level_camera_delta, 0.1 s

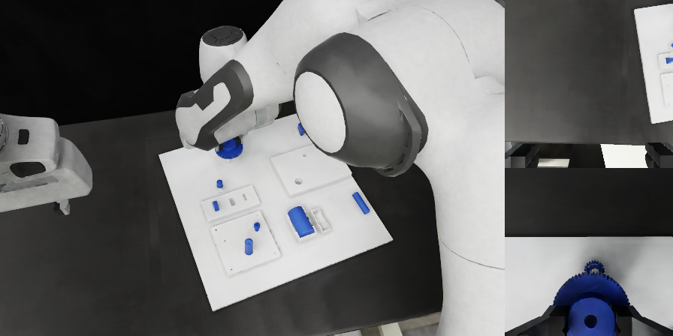R -49 736 596, 0 100 0, 93 0 38, 33. L -297 498 281, 2 100 -1, 97 -2 23, 78. Camera 796, 0 81 58, 100 0 0

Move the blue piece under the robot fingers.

R499498487500500500467
